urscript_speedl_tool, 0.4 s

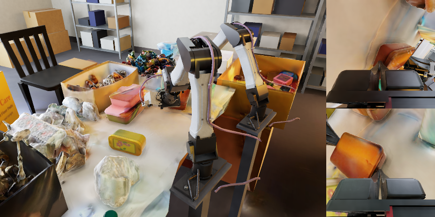R 100 562 1136, -81 41 -43, -31 34 89, 0. L 46 553 972, -16 75 64, -13 -66 74, 0. Camera 589, 0 51 86, 100 0 0

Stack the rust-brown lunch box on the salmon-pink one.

speedl(in_tool([0.050, -0.009, -0.022, 0.00, 0.03, -0.02]), a=5) # right
rq_move(255) # right
speedl(in_tool([0.008, 0.002, -0.035, 0.07, 0.02, 0.01]), a=5) # left
rq_move(255) # left
